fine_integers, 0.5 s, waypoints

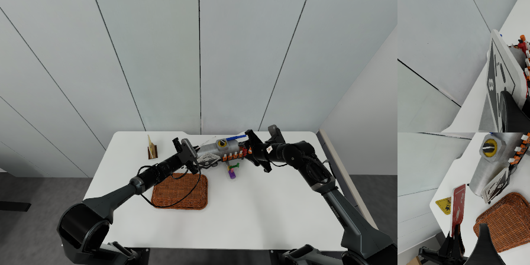R 326 -137 376, 55 44 -71, -53 -48 -70, 47. L 387 51 296, 72 -61 -33, -68 -53 -51, 4. Camera -60 24 955, 63 2 -77, 1 -100 -2
32596,-13726,37609,-21939,9926,-4421,4709,38655,5066,29637,20188,-14862,17665,446

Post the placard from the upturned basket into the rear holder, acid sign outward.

27993,-27580,29560,-27296,4559,-9356,5960,43860,9398,26933,27810,-5754,12253,0
